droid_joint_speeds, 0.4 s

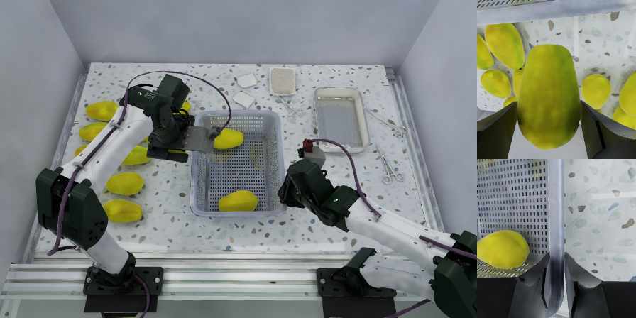R joints 44 63 33 -19 15 44, 222 -119 96, 65 26 -71, 2 -94 -33, 14. L joints -24 94 86 -70 -2 75, 322 203 177, 23 -7 -97, -96 14 -23, 67. Camera -159 7 962, 49 0 -87, 1 -100 0

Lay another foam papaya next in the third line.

[0.00, 0.00, 0.00, 0.00, 0.00, 0.00, 1.00, 0.45, -0.06, -0.55, 0.52, 0.54, 0.25, 0.58]
